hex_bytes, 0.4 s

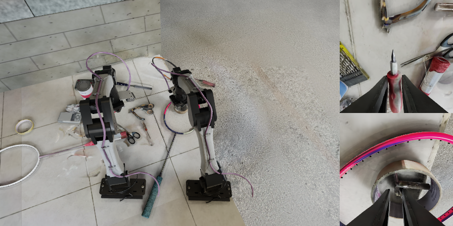R 70 948 611, 2 100 -2, 90 0 43, 16. L -251 869 543, 0 100 0, 49 -1 -87, 18. Camera 970, 1 86 51, 100 -2 0

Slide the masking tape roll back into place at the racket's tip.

7FC83B7547F78047F9F0A800800800800800800FFF
